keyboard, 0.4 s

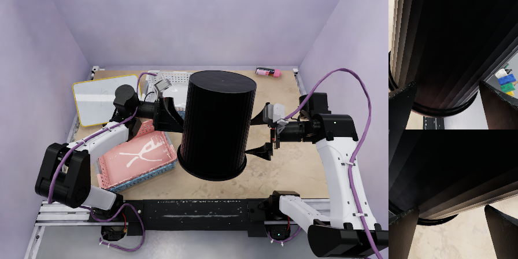R 173 576 293, -92 35 17, 13 -11 98, 93. L -35 588 337, 98 -2 -18, -13 -78 -62, 89. Camera 857, 0 87 48, 100 0 0

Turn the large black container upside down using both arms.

R> d9 f21 w5 i6 e1 l2 x1 L> d10 f23 s2 i7 e3 j2 x1
